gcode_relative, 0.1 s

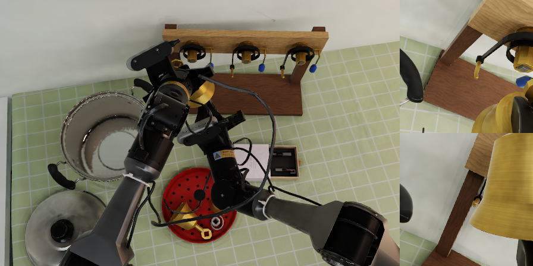R 450 7 194, 99 9 -10, 12 -91 39, 7. L 480 49 272, 67 -21 -72, 12 -92 38, 11. Camera 95 74 987, 33 -5 -94, -15 -99 0

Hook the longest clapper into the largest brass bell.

T1 G91 G1 X-1.8 Y-1.9 Z-4.3 A0.0 B0.0 C0.0 S0.0
T2 G91 G1 X-0.2 Y-0.4 Z0.2 A0.0 B0.0 C0.0 S0.0
